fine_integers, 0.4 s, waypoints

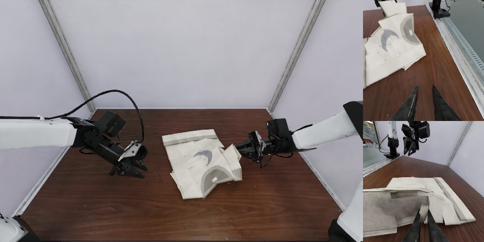R 319 -205 95, 5 97 -22, 97 0 23, 11. L 207 135 117, -18 -74 -65, -97 23 1, 26. Camera -79 6 575, 77 0 -63, 0 -100 0
31932,-20480,9481,-12791,-15418,-12791,1134,20742,13535,11656,14781,-18557,6695,2619

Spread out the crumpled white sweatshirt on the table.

32362,-20417,10318,-12643,-15598,-13018,0,20740,13536,11656,14781,-18556,6695,2610
